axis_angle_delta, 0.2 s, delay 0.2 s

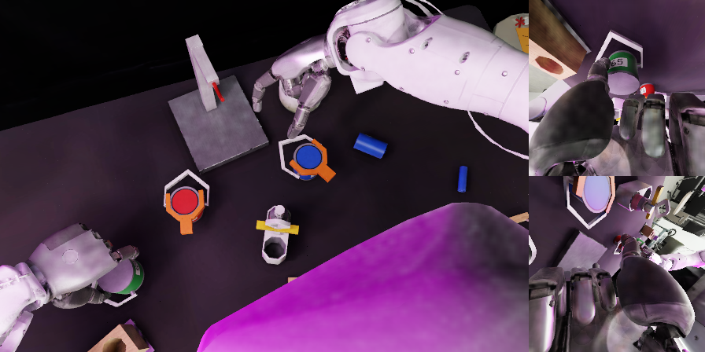R 503 -44 123, -44 38 -82, -87 -38 30, 76, tips -52 -57 196, -50 -149 200, -24 -81 96, -2 -80 89, 17 -88 80. L 341 302 67, 0 -5 -100, 68 -73 4, 58, tips -48 65 189, -49 140 195, -24 86 93, -4 87 86, 15 92 76. Camera 187 88 795, 31 -10 -94, -31 -95 0

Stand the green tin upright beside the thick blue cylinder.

right position: -5.1 -1.6 8.7; rotation: 0.78 0.53 -0.35 31.9; gripper: 7.8; thumb: 0.0 0.0 0.0; index: 0.0 0.0 0.0
left position: 2.0 -9.4 4.5; rotation: -0.97 -0.12 0.22 18.0; gripper: 4.6; thumb: 0.0 0.0 0.0
